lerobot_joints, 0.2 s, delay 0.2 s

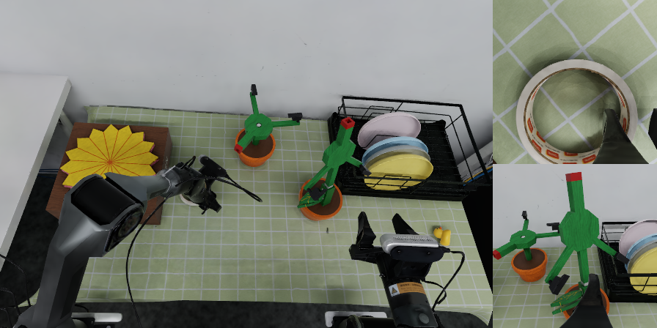R joints -2 13 -14 0 21 0, 196 -305 327, 96 -2 -28, -2 -100 -1, 58. L joints -35 130 -72 -2 23 4, 355 50 22, 16 -12 -98, -64 -77 -1, 28. Camera 5 -2 893, 47 -7 -88, -1 -100 8
{"right_j1.pos": -1.6, "right_j2.pos": 12.6, "right_j3.pos": -13.7, "right_j4.pos": -0.1, "right_j5.pos": 20.6, "right_j6.pos": 0.2, "right_grip.pos": 58, "left_j1.pos": -34.7, "left_j2.pos": 130.4, "left_j3.pos": -72.4, "left_j4.pos": -2.4, "left_j5.pos": 22.8, "left_j6.pos": 3.9, "left_grip.pos": 28}

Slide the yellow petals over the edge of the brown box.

{"right_j1.pos": -1.6, "right_j2.pos": 12.6, "right_j3.pos": -13.7, "right_j4.pos": -0.1, "right_j5.pos": 20.6, "right_j6.pos": 0.2, "right_grip.pos": 58, "left_j1.pos": -27.8, "left_j2.pos": 117.0, "left_j3.pos": -74.7, "left_j4.pos": -2.2, "left_j5.pos": 39.5, "left_j6.pos": 5.7, "left_grip.pos": 24}
